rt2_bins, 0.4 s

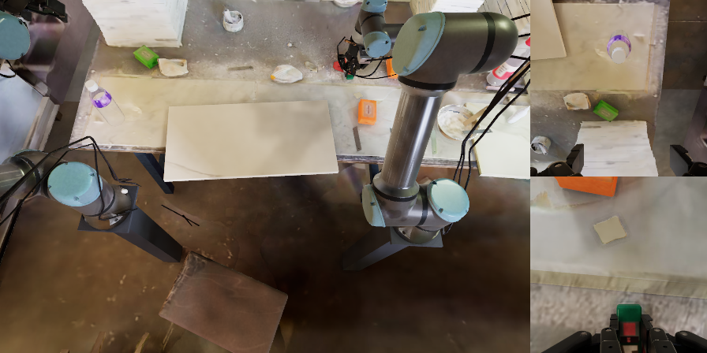R 604 -330 13, -1 1 -100, -8 100 1, 26. L 372 561 424, 48 0 -88, 0 100 0, 88. Camera -311 -25 1015, 41 1 -91, 4 -100 1

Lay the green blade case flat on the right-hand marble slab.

0 128 128 145 128 128 128 254 128 128 128 128 128 128 0
